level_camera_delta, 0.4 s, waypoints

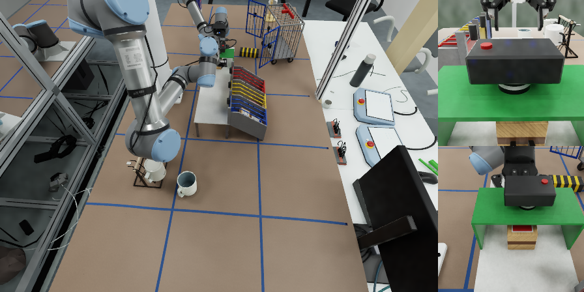R -28 760 1060, 5 77 64, 100 0 -8, 81. L -9 843 1258, -7 49 -87, -100 0 8, 16. Camera 1007, 0 82 57, 100 0 0

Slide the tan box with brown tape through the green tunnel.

R500500500500500500501 L497501472500500500499
